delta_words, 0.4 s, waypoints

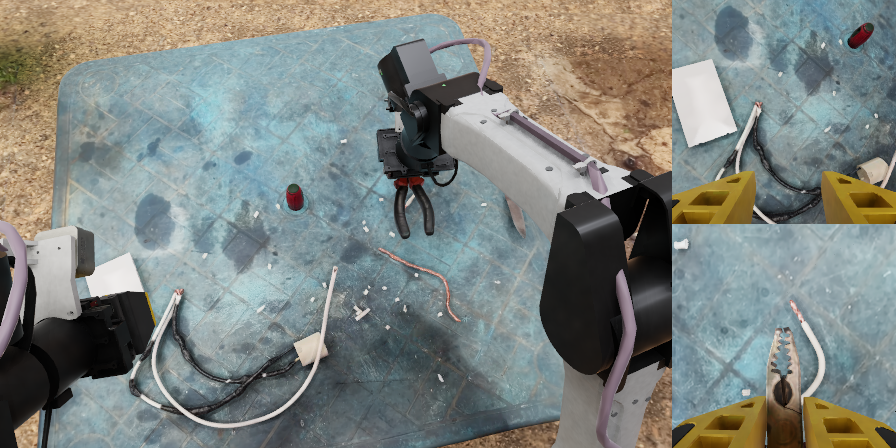R 108 618 410, -1 94 35, 100 -2 10, 16. L -223 478 139, 10 79 61, 97 -21 11, 32. Camera 698, 0 90 44, 100 0 0

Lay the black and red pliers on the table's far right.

R right 84 down 15 away 37 tipaway 4 cw 6 tipleft 1 close 16 L right 0 open 1
